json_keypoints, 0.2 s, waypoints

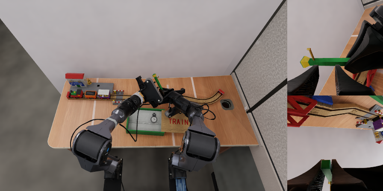R 342 -92 158, 72 54 -43, -52 83 19, 10. L 354 -53 188, 74 -56 -38, -67 -51 -55, 24. Camera -130 13 921, 50 -1 -86, -2 -100 0
{"right": {"points": [255.3, -157.3, 210.3, 349.2, -104.3, 155.6, 333.8, -79.6, 161.2]}, "left": {"points": [265.2, 14.3, 233.3, 339.0, -63.9, 175.7, 368.3, -41.5, 199.9]}}

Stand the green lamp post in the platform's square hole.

{"right": {"points": [255.3, -157.4, 210.3, 346.7, -100.4, 156.4, 336.3, -83.7, 160.2]}, "left": {"points": [253.4, 40.9, 238.8, 326.9, -37.0, 180.2, 356.4, -15.0, 204.7]}}
